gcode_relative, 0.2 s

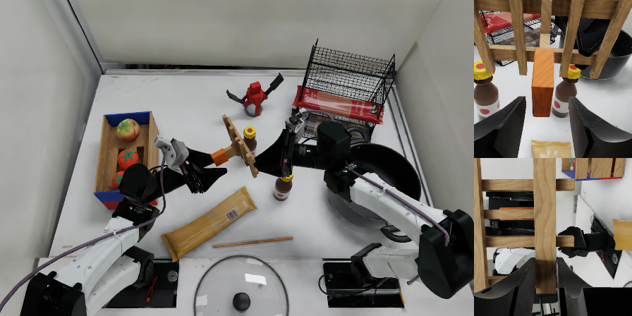R 230 -6 244, 24 95 -18, 1 -18 -98, 18. L 227 88 241, 45 -88 13, -89 -43 15, 40. Camera -155 46 951, 49 -1 -87, 0 -100 1

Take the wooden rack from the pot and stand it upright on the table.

T1 G91 G1 X-0.9 Y0.3 Z-0.2 A0.0 B0.0 C0.0 S0.0
T2 G91 G1 X-0.1 Y0.4 Z0.1 A0.0 B-0.2 C0.0 S40.3
